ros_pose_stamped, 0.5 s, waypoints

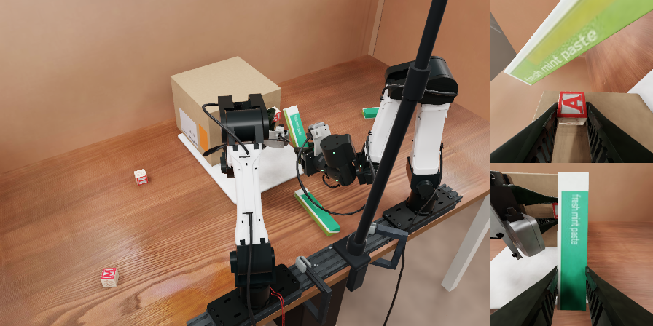R 292 -91 92, 97 -4 -23, -4 -100 1, 33. L 410 -63 140, 39 -92 2, 0 -2 -100, 31. Camera -428 527 844, 65 -39 -65, -52 -86 -1
right_pose: {position: {x: 0.2919, y: -0.0907, z: 0.0924}, orientation: {x: 0.785, y: -0.011, z: 0.619, w: 0.015}}
right_gripper: {position: 0.0332}
left_pose: {position: {x: 0.4097, y: -0.0630, z: 0.1397}, orientation: {x: -0.142, y: 0.687, z: -0.699, w: 0.141}}
left_gripper: {position: 0.0306}

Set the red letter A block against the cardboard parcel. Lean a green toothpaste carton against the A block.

right_pose: {position: {x: 0.3129, y: -0.0739, z: 0.0654}, orientation: {x: 0.791, y: -0.008, z: 0.612, w: 0.012}}
right_gripper: {position: 0.0000}
left_pose: {position: {x: 0.4228, y: -0.0604, z: 0.1351}, orientation: {x: -0.143, y: 0.691, z: -0.695, w: 0.141}}
left_gripper: {position: 0.0000}
